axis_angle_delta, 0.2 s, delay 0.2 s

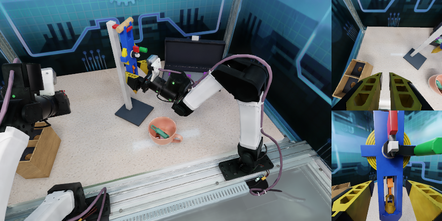R 373 38 265, 66 69 30, 72 -69 0, 68. L 248 286 277, 77 1 -64, 0 -100 0, 15. Camera -225 73 694, 64 -17 -75, -26 -96 0

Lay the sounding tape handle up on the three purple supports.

right position: 0.0 0.0 0.0; rotation: -0.51 -0.48 -0.72 0.4; gripper: 2.8
left position: 0.0 0.0 0.0; rotation: 0.00 -0.97 0.26 0.1; gripper: 1.4
